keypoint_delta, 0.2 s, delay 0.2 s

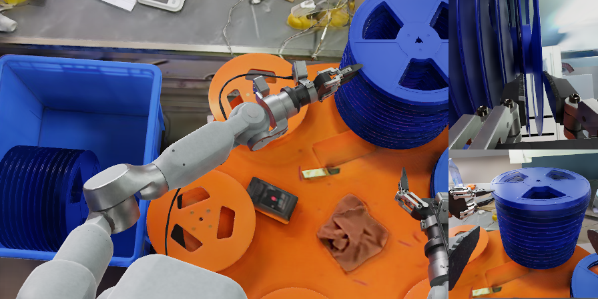R 412 1169 449, 4 27 96, 100 3 -5, 100. L 314 1265 737, 89 1 46, 1 -100 0, 18. Camera 1567, 0 92 39, 100 0 0

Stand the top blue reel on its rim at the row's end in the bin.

L489458494499516500500480500
